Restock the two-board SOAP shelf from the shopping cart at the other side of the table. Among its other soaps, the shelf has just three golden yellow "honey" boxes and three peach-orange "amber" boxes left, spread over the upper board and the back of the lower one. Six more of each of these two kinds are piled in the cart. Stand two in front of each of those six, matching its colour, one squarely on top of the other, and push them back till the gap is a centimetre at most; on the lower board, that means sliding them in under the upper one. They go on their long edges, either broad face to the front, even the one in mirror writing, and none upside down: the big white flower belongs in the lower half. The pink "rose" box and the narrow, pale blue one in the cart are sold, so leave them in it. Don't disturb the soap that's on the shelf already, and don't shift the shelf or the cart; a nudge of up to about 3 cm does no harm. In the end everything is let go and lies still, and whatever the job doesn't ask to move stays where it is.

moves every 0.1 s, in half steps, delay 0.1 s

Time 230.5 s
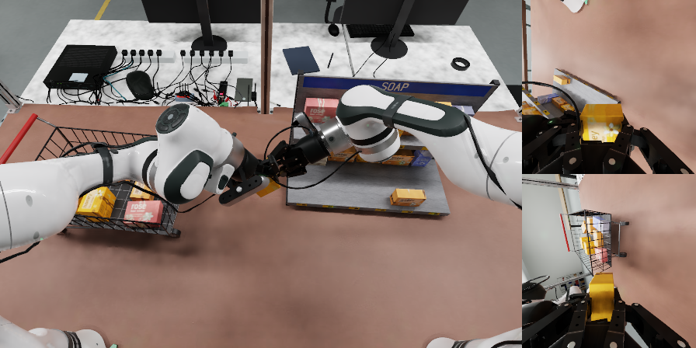C558 R502673359416549477551586494034e615593281 L505674352548587513416550480058e387586267

R493506507502502498466 L499502496
R493506507 L499502496
R493506507 L499500494498500500532
R493506507 L497498494498500500532
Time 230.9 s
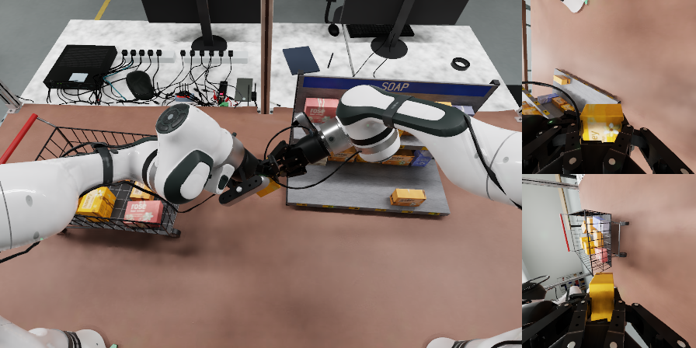C558 R502673359416549477551586494034e615593281 L505674352548587513416550480058e387586267

R493506507 L497498494498500500532
R493504505 L497500494498500500521
R496502503 L497502494498500500508
L497506494
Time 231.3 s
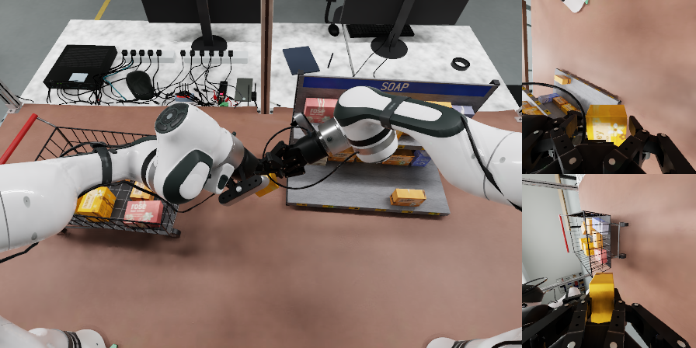C558 R501674360416550478552585495034e615594281 L505673351548587514416550480089e387586266

R511506504 L486488492
R519516507502500498490 L476468490
R535516514507494495490 L463456488496498501500
R550516517513490492490 L457450487494496499500
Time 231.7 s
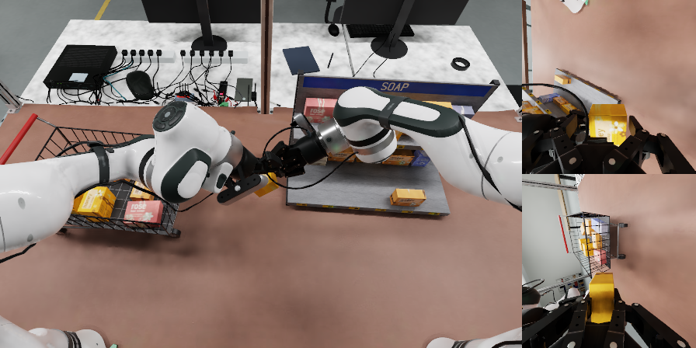C558 R502675361416550478552585495034e614594282 L503671351548587514415550481089e386586265

R565504521520484488490 L445464490490484500500
R575490523523478484490 L438482493484476499500
R582478524525474483490 L428506495480466502500
R584470523527472483490 L420522498476460502500
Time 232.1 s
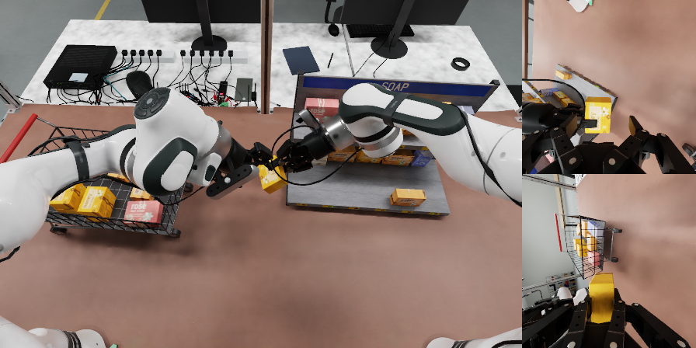C558 R509677365420556479556583506034e615594283 L496663351546588515417548472089e382584259

R587468523527472481490 L416530499474456503500
R589470518527472481490 L415530501474454503500
R588468517527474481490 L413530502474454503500
R590468516527474481490 L413528500474454503500
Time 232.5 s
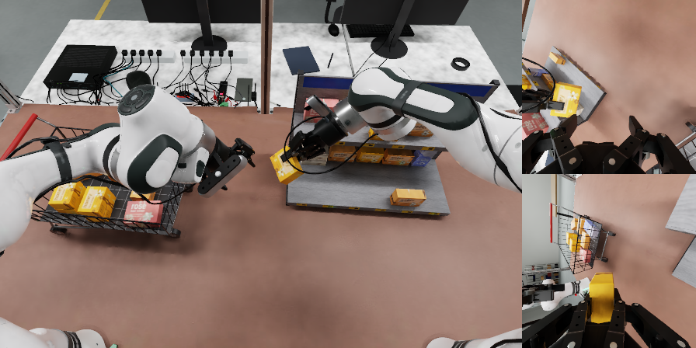C558 R519674371427565478560576525034e617594283 L485666352541590514425542449089e380584255

R592468514527474479490 L413528500474454503500
R592468514527474479490 L414526499476454502500
R592468516527474479490 L414526499476454502500
R592468516527472479490 L416526499476454502500
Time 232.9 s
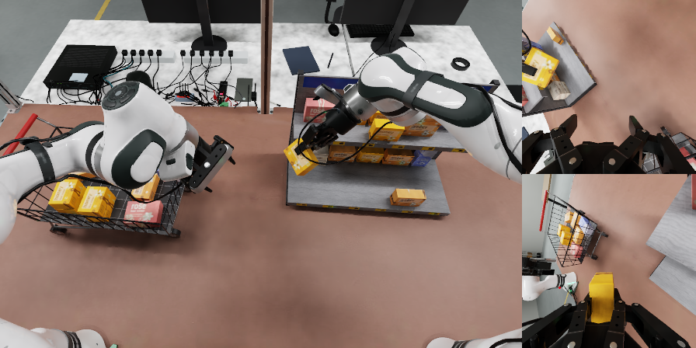C558 R529670377435574480562566542034e618594283 L473669354536593512439533428089e378583251

R594468515527472479490 L416526499476454502500
R594468515525472479490 L416526499476454502500
R596468515522472478490 L416526499474454505500
R597468517522472478490 L416526499474454505500
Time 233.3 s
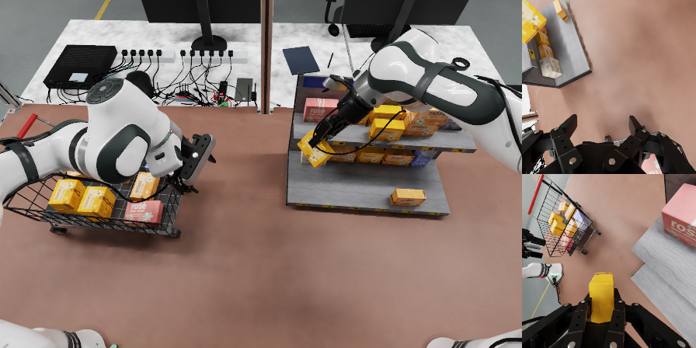C558 R539667382444581484561554558034e620593283 L461671355531595509458522412089e377583249

R597468517520472476490 L417526501476454504500
R597468517518470476490 L417526503476454504500
R595468519518470476490 L415528501479454506500
R596470523516470475490 L415526501479454506500
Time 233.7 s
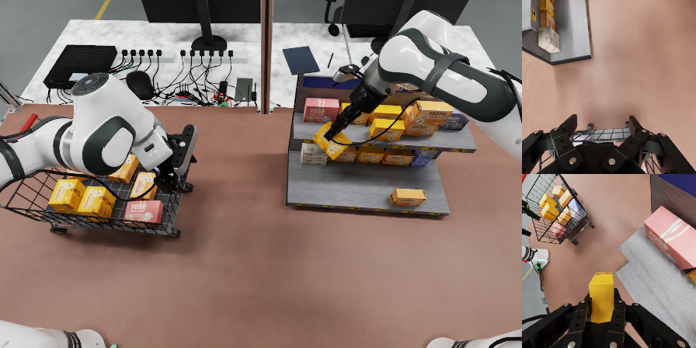C558 R550663386454588486556541572034e621593283 L450674356528596504481510402089e377583248

R594472526514468475490 L415526501481454508500
R592474528513468473490 L415526501481454509500
R594478534511468474490 L415526501483454509500
R592478536511468474490 L417526501483454509500
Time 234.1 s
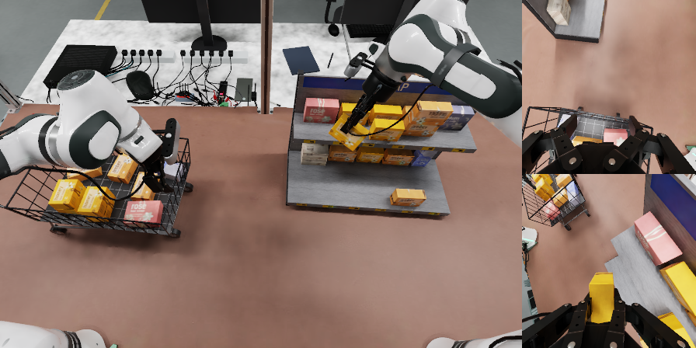C558 R561659389465593488547529583034e621594285 L438676357524597501506499400089e377583248

R592478536511468474490 L417526501486454511500
R594478536511468474490 L415524501486454511500
R594476536513470473490 L417524501488454512500
R596474535513470473490 L417524501488452512500
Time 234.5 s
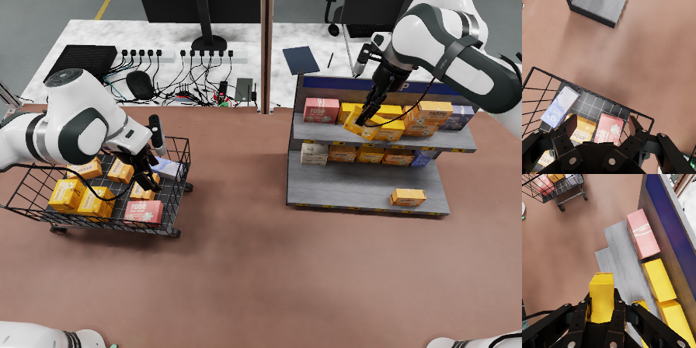C558 R571656395476597490535518592034e621596288 L426679358520598499531492405089e377583248

R596472534511470474490 L416524499488452512500
R597470533511470474490 L416524499488452512500
R595474532511470474490 L416524499490454512500
R591478530511472474490 L417524501490454514500
